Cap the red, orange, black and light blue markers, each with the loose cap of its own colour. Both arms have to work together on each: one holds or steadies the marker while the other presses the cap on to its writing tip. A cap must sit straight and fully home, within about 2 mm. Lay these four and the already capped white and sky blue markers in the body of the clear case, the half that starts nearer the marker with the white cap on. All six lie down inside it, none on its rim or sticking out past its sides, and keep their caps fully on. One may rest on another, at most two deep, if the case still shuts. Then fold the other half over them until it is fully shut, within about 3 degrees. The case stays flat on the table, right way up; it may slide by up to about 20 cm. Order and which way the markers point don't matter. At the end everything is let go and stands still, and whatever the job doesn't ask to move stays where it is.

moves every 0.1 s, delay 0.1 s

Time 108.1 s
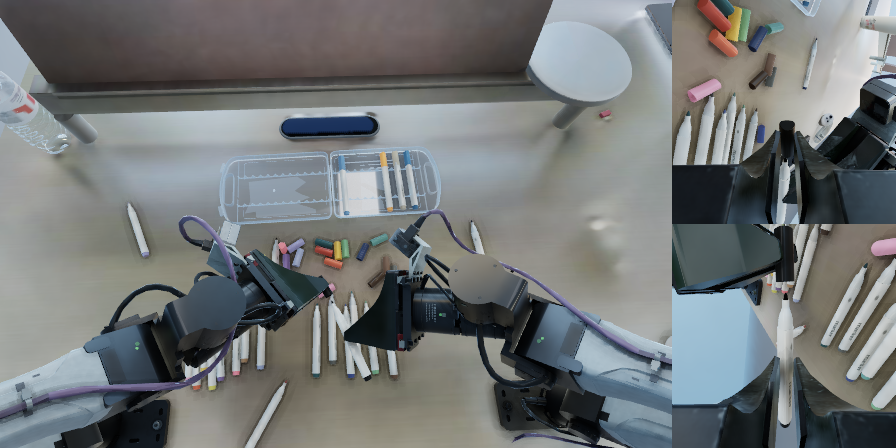C569 R506635258410543511544587523011 L496634277562549561543414527011

L500502499
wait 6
L500501500
hold
hold
hold
hold
L502501497499501501490
L504501495499502501490
L505501493500503501490
L507500491500504500490
L506499491500503500490
L505499494
L504499496
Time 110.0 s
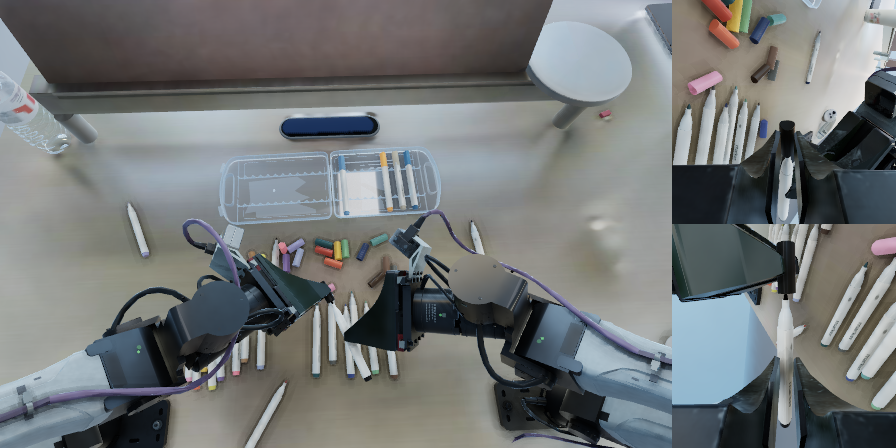C569 R506635258410543511544587523011 L497635275563550560544414526011

L504499497
L503499497
L503499497
L503499497
L503499498
L502499500
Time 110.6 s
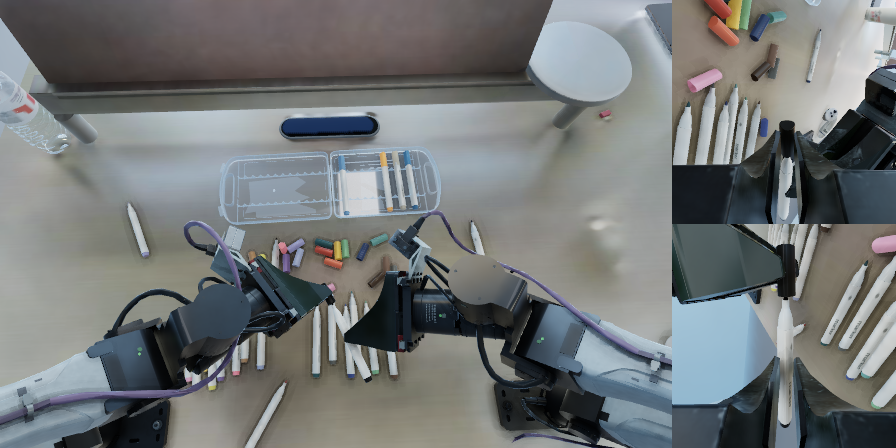C569 R506635258410543510544587523011 L497635274563550559544414525011

R500500502
R500500502 L501499502
L501499502
hold
hold
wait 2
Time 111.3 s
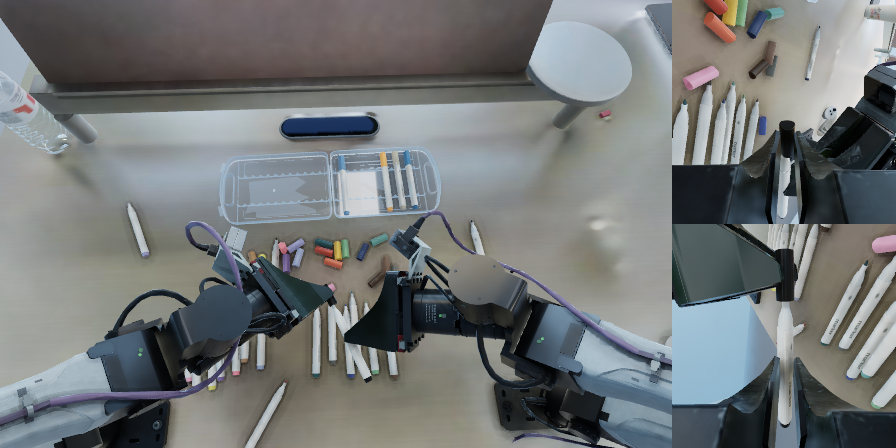C569 R506635258410543510544587523011 L498634274563550559544414525011

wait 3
L503500493500502500490
L507500487500505500490
R497499507501502500490 L511500478498509499490
R493499513502505501490 L515500470497513498490
R493499512502504501490 L511500477497510499490
R494497511502504501490 L509498482498508498490
R495494511503504502490 L509495485498507497490
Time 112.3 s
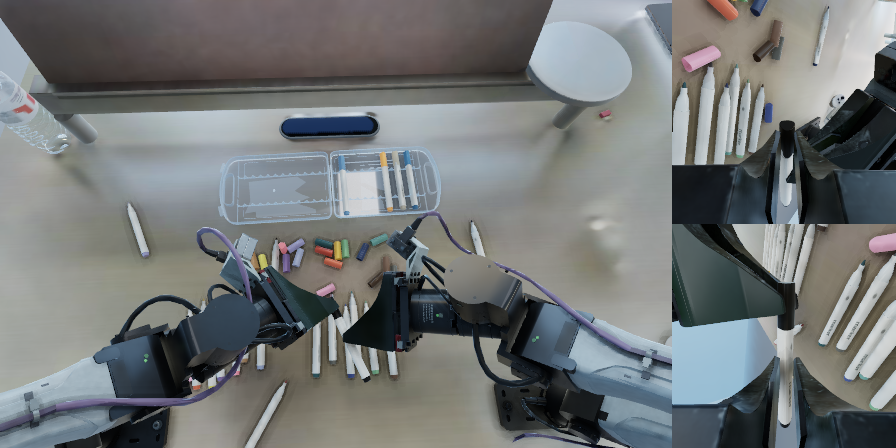C569 R505636258411544510545586523011 L500636269566552555547415524011

R495493511503504502490 L509494485498507497490
R495494511503504502490 L509494485498507496490
R495494511503504502490 L509494485498507496490
R495493511503504502490 L509494486499507496490
R496493511503504502490 L509494487499506496490
R496493511503504502490 L509493487499506496490
